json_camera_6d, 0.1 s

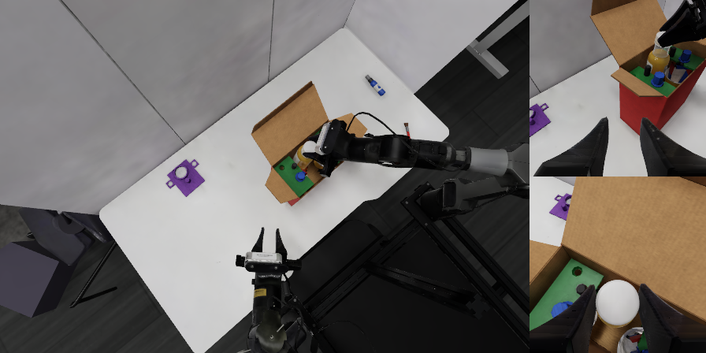R 124 -78 708, -67 -12 74, 35 -92 17, 38. L 12 139 634, 5 -75 66, 100 7 0, 29. Camera 948, 1 -20 -98
{"right": {"position": [0.124, -0.078, 0.708], "rotation": [-0.659, -0.370, -0.655, 0.350, -0.922, 0.168], "gripper": 0.038}, "left": {"position": [0.012, 0.139, 0.634], "rotation": [0.042, -0.659, -0.751, 0.998, 0.065, -0.002], "gripper": 0.029}}

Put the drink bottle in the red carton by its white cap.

{"right": {"position": [0.124, -0.076, 0.728], "rotation": [-0.669, -0.370, -0.645, 0.351, -0.922, 0.165], "gripper": 0.000}, "left": {"position": [0.012, 0.139, 0.635], "rotation": [0.043, -0.661, -0.749, 0.998, 0.066, 0.000], "gripper": 0.028}}
